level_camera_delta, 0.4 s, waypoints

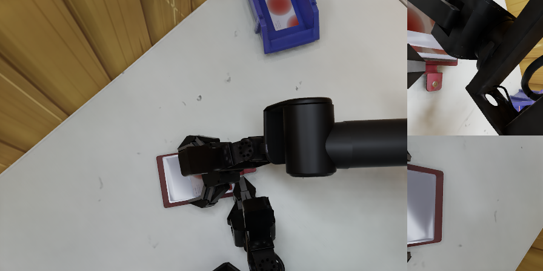R -36 963 116, -66 74 -13, -20 0 98, 97. L 77 962 94, -14 57 81, 98 -1 18, 0. Camera 983, 0 98 20, 100 0 0

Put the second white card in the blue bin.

R503500500500500500474 L500503499499500500500
